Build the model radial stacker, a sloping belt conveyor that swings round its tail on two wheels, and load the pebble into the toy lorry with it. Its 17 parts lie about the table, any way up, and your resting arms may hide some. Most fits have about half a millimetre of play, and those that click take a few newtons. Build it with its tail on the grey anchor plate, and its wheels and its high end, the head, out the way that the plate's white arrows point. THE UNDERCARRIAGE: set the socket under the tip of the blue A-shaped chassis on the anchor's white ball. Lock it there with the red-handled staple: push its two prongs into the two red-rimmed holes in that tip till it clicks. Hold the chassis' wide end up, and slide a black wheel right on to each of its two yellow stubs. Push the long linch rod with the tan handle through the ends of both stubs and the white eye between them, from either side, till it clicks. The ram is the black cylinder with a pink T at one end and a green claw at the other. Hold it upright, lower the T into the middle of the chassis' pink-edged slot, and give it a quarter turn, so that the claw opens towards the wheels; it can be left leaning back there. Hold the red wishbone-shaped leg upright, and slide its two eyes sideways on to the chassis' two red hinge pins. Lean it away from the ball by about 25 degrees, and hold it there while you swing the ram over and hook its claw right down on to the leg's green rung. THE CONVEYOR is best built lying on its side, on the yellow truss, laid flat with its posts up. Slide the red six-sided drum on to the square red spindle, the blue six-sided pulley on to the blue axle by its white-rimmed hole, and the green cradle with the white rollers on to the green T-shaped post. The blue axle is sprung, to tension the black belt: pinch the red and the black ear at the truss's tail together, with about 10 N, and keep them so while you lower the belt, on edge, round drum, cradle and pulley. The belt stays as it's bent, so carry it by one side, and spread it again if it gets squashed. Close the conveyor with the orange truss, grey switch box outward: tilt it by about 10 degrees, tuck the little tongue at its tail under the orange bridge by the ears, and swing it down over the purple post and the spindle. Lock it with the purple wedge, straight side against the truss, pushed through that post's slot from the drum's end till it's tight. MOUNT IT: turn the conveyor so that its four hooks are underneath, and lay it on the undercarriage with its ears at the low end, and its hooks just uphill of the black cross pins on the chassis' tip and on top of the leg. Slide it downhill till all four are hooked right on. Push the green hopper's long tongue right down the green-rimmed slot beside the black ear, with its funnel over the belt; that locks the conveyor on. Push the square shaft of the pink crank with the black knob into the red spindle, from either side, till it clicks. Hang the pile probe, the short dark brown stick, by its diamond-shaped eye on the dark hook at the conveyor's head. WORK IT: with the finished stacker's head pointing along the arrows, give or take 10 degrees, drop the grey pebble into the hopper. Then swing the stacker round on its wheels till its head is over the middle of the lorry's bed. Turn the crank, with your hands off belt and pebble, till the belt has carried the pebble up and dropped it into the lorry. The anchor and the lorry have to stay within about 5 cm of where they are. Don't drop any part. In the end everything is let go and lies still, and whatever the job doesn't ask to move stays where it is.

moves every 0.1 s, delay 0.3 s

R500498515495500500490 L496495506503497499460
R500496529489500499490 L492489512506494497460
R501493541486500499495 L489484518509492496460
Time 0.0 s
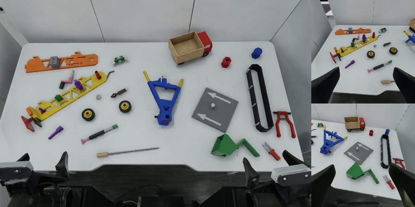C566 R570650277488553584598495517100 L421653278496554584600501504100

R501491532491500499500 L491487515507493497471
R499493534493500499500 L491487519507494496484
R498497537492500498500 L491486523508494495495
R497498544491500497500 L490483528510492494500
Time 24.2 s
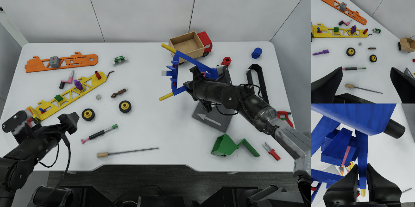C566 R523666338454573551534567434014 L432649299511571570583455532089

R508529497476513500490
R507531497476513500490
R506534498476513499490
R505536497476513498490
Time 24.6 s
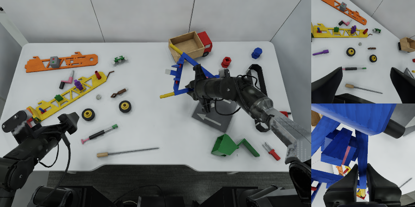C566 R525671339458582540520551417014 L432649299511570570583455532089

R505538497476513496490
R504540497476512495490
R504530496482508496490
R503529495485507496490
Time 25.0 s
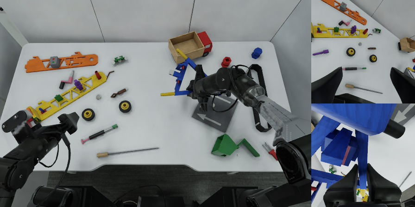C566 R527679340462589526507530405014 L432649299511570570583455532089

R503527494486506496490
R502528495486506496490
R503526494487505496490
R503523493490502497490
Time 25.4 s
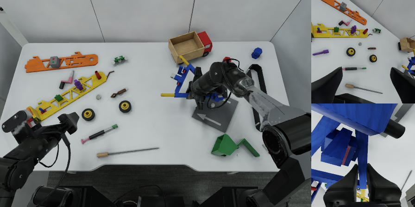C566 R527687341467593514497514401014 L432649299511570570583455532089

R503520493493501497490
R503518493495500498490
R502518493496500498490
R502519493496500498490
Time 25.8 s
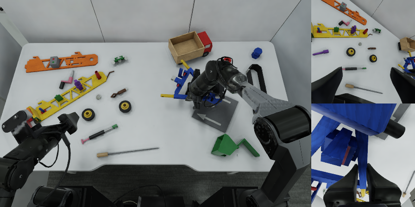C566 R527693341470595508492506400014 L432649299511570570583455532089

R502519493496500499490
R503517492496499499490
R503515491496499499490
R502512491496500498490
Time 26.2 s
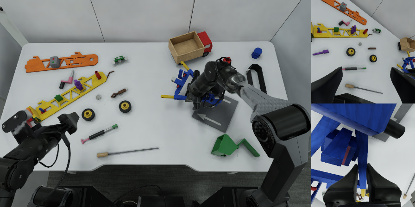C566 R527695341470595507492505400014 L432649299511570570583455532089

R502512491496500499490
R501512491496500499490
R501511491496500499490
R501509492496500499490
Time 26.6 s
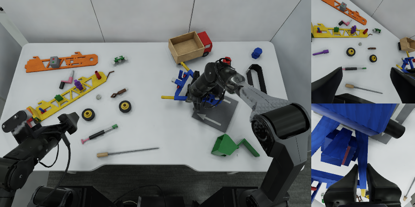C566 R528696341470595507493505400014 L432649299511570570583455532089

R501506495
R500503497
R500501498
hold
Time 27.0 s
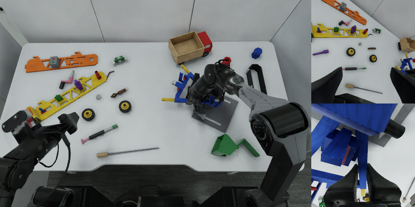C566 R528698340471596505493503400014 L432649299511570570583455532089

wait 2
R496500500
R494500500501499502490
R495500500
R495500500
R497500501
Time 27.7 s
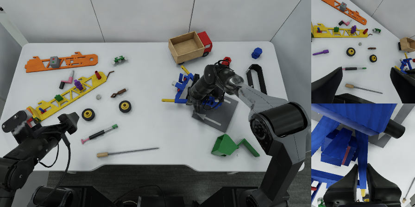C566 R528699339471596504493502400014 L432649299511571570583455532089

R498499501
R498499501
R498499501
R498500501
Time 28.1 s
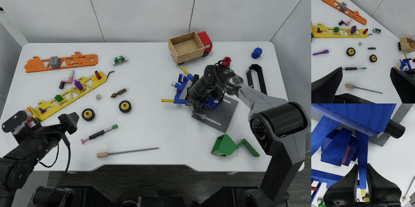C566 R528699339470595504492501400014 L432649299511571570583455532089

hold
hold
hold
hold
hold
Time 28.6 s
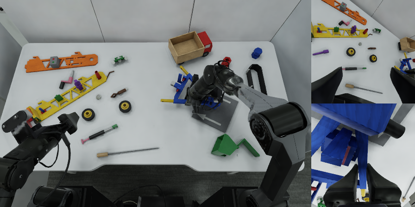C566 R527699339470595504493502400014 L432649299511571570583455532089

R500499500
R499498501
R499499501
R499500501
R499503501
R499505501
R499504502
R500505501
R500507500
R500506500
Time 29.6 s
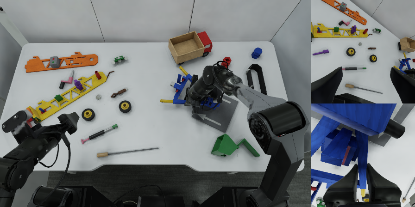C566 R527700339470595504493502400014 L432649299511571570583455532089

R501504500
R500502500
hold
hold
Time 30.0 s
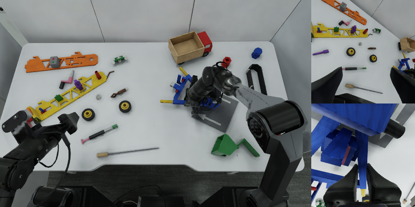C566 R527702339470595504493502400014 L432649299511571570583455532089

hold
R500504500
R500506500
R500507500
R500508500
R500509500
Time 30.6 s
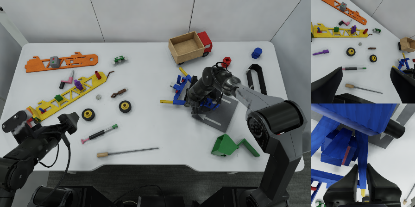C566 R527702339470595504493502400014 L432649299511571570583455532089

R500508500
R500505500
hold
hold
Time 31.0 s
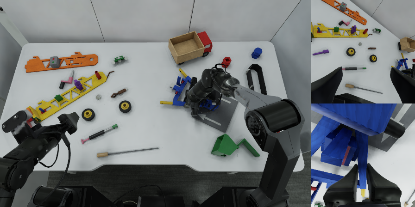C566 R527705339470595504493502400014 L432649299511571570583455532089

hold
R500504500499500497490
R501507500497500494490
R501508500497500493490
R500508499496499493490
R501508498496499493490
R501507499497499494490
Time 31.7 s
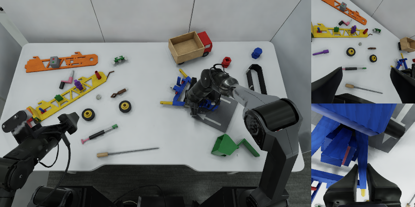C566 R527706340472596504492501400014 L432649299511571570583455532089

R501506499498499495490
R500505499498499496490
R500504499
R500503499
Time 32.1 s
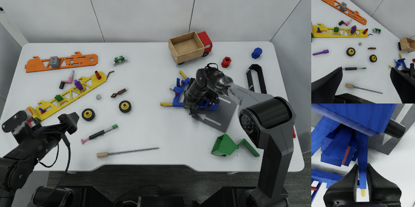C566 R527708340478598500492499400014 L432649299511571570583455532089

R500502499
R500502499
R500502499
hold
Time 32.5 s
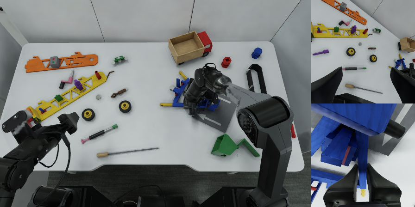C566 R527708340480598499492498400014 L432649299511571570583455532089

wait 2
R499501499500499500514
R499501500500500500512
R500501499500500500509
R502497501
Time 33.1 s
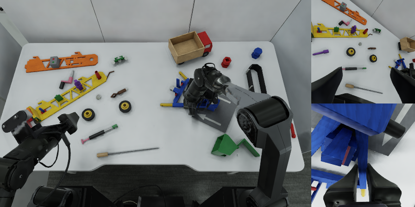C566 R527709340480598499493497400014 L432649299511571570583455532089

R503498501
R503498501
R502498501
R502498501
R501498500
R501498500
hold
